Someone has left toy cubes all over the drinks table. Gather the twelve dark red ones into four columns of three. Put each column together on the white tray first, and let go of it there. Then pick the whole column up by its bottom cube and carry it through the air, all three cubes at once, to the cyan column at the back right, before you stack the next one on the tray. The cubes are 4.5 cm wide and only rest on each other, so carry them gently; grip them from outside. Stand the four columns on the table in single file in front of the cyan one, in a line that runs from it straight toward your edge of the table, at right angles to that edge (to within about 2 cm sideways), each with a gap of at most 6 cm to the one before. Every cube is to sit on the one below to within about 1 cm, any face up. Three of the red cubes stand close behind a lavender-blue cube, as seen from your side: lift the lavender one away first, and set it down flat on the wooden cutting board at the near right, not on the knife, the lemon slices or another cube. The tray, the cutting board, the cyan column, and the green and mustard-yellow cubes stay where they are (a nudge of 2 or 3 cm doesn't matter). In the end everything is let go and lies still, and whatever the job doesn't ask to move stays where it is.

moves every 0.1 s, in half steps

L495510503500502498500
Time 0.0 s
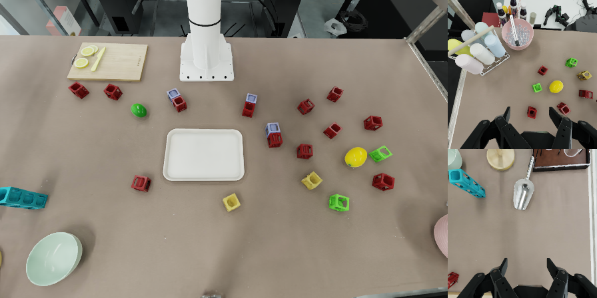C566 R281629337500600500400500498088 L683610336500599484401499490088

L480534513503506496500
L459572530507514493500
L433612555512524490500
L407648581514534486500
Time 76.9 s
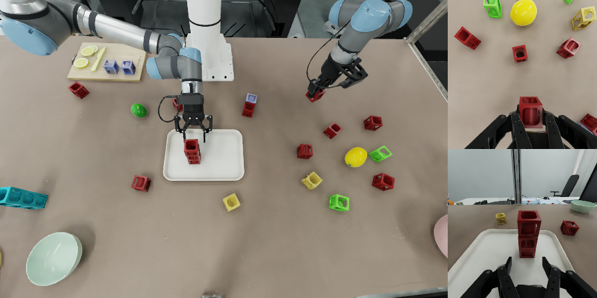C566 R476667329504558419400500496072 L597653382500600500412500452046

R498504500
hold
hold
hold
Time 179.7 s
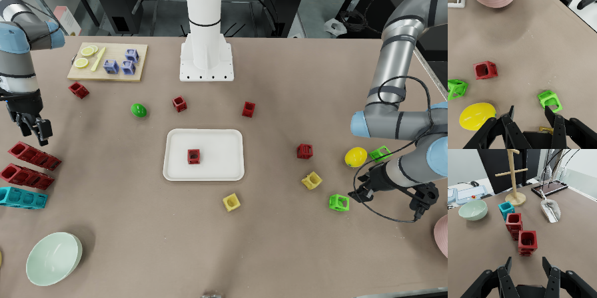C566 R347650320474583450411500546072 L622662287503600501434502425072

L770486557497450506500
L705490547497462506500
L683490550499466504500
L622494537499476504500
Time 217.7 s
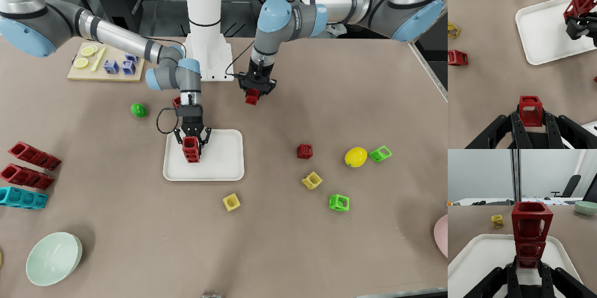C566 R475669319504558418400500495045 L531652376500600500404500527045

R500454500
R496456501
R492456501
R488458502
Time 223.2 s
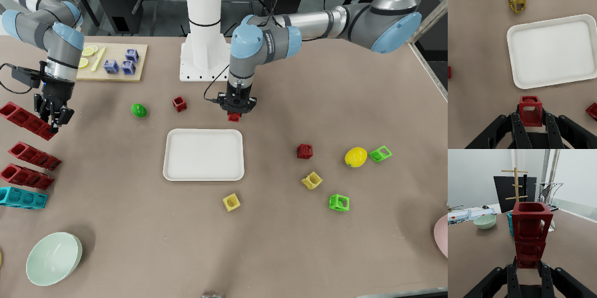C566 R354647330462557427411500546045 L510658355500600500401500514045

L357490351500472500490
L360474353502472500490
L362462354502472500490
L375456366502474500490
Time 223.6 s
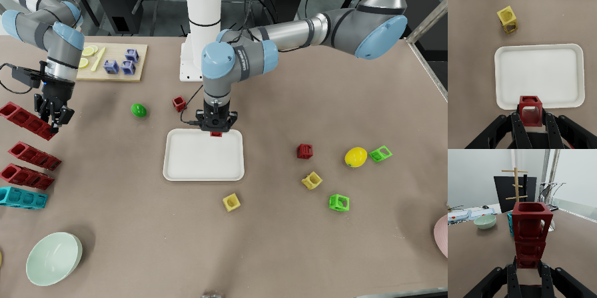C566 R354647330462557427411500546045 L493656338500600501400500502045

L403460394500480500490
L434470429500486500490
L462480458500492500490
L481488477
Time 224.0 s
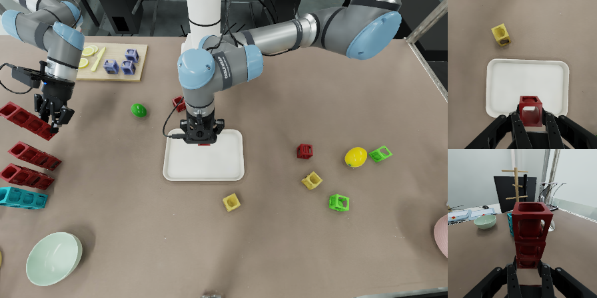C566 R354648330462557427411500546045 L484652328500600501400500496045

L492494489
L495496493
L499498496
hold
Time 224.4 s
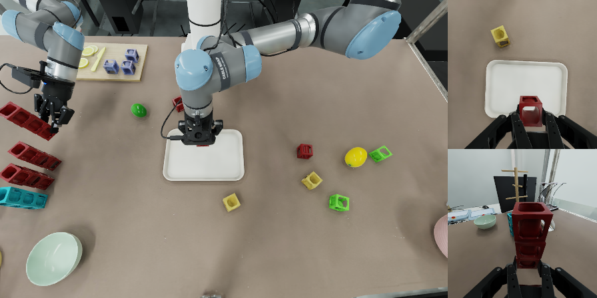C566 R354648330462557427411500546045 L483652327500600501400500495045

hold
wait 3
R496510499 L496506499
R490520500 L495512495
R486530500 L493518493
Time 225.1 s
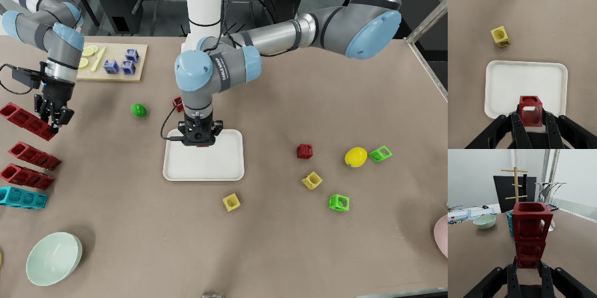C566 R353648330462557427411500546045 L483652327500600501400500495045

R484536500 L489522492
R484540500 L489524492
R484542500 L487524492
R484542500 L487526492
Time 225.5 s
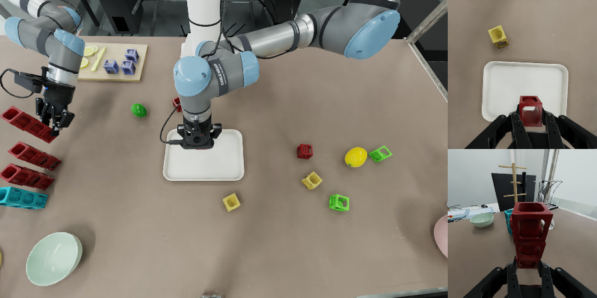C566 R351653330462557427411500546045 L482655325500600501400500495045

R484542500 L487526492
R484542500 L487526492
R484542500 L487526492
R484542500 L487524492
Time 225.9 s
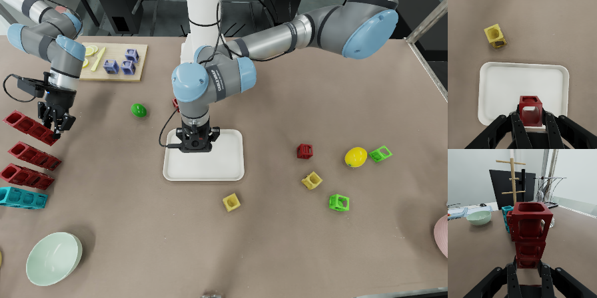C566 R349658329462557427411500546045 L481658324500600501400500495045

R484542502 L487524492
R484542502 L487524492
R482542501 L487526492
R482542499 L487526492
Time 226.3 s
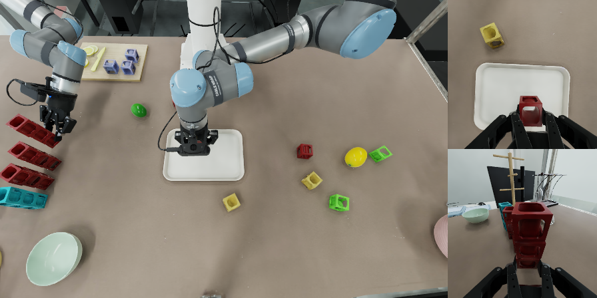C566 R346663329462557427411500546045 L479660322500600501400500495045

R482542499 L487526492
R484542500 L485526492
R484542500 L485526492
R484542500502498500490 L485526492
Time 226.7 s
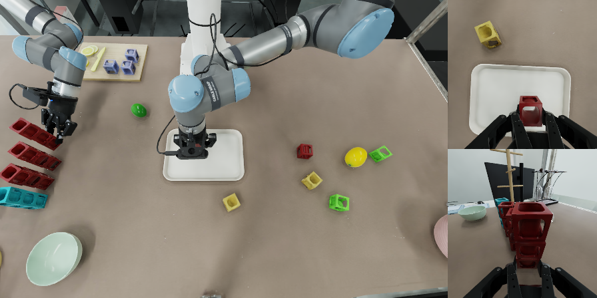C566 R344668329462557427411500546045 L478663321500600501400500495045

R486542500 L487526492
R490540500 L487526492
R494536501 L487526492
R498530502 L487526492
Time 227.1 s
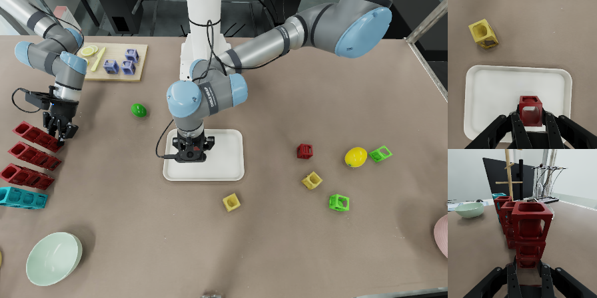C566 R342672329462557427411500546045 L477666320500600501400500495045

R502524502 L487526492
R502518502 L487526492
R504512501 L487526492
R504508501500500498517 L489520494
